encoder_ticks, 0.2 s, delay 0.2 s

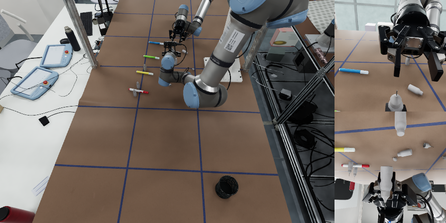R joints 24 -68 85 10 101 192, 359 -47 199, 18 94 -28, -98 19 0, 47. L joints -29 -130 -63 -190 -121 -13, 383 -30 132, -9 -90 -43, -100 9 3, 20. Camera 383 1114 1006, 2 -57 -82, -100 -3 0
2316,1269,3020,2167,3192,4233,47,1720,565,1332,-119,674,1905,20

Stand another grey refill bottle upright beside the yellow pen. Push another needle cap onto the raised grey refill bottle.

2316,1269,3020,2168,3192,4233,47,1722,599,1303,114,991,1690,0
